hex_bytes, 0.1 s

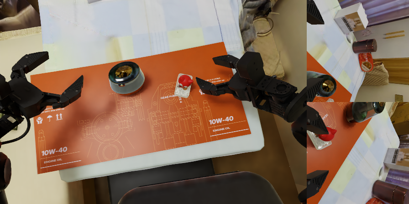R 169 647 239, -54 68 50, 65 -3 76, 81. L -226 539 220, 47 44 77, 83 8 -55, 108. Camera 774, 0 98 20, 100 0 0

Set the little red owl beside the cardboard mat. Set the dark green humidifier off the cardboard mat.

7E477C7CE89A7C177D4287C684D8186EF774897000
